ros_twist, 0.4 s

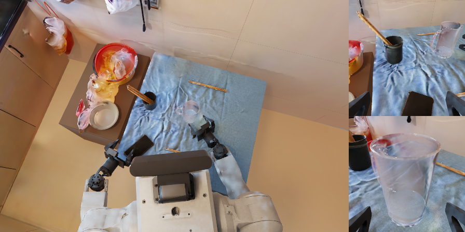R 449 -152 94, 89 41 -23, 42 -91 0, 89. L 332 219 196, 78 -56 -28, -59 -81 0, 88. Camera 78 -6 1330, 32 -2 -95, -10 -99 -1

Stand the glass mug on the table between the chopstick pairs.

right_twist: {linear: {x: -0.024, y: -0.012, z: 0.002}, angular: {x: 0.00, y: 0.00, z: 0.00}}
right_gripper: {position: 0.090}
left_twist: {linear: {x: 0.000, y: 0.000, z: 0.000}, angular: {x: 0.00, y: 0.00, z: 0.00}}
left_gripper: {position: 0.090}
